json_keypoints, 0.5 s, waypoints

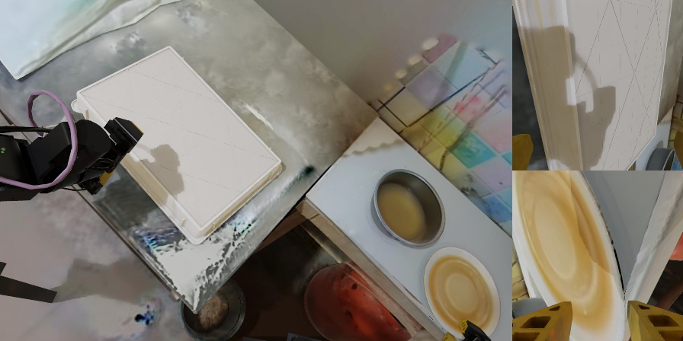R 133 -717 24, 72 -19 -67, -64 21 -74, 38. L 278 153 129, 67 -31 -68, 57 -37 73, 94. Camera 1 -8 774, 45 -15 -88, 21 -94 27
{"right": {"points": [47.5, -694.1, 104.9, 151.7, -723.4, 45.7, 115.0, -711.5, 3.0]}, "left": {"points": [197.4, 190.1, 210.6, 310.2, 132.0, 171.1, 245.0, 174.7, 87.5]}}

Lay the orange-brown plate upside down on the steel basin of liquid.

{"right": {"points": [50.1, -695.3, 103.3, 154.2, -725.1, 43.7, 116.2, -713.3, 0.5]}, "left": {"points": [197.5, 190.1, 210.4, 310.4, 132.0, 170.9, 245.2, 174.6, 87.3]}}
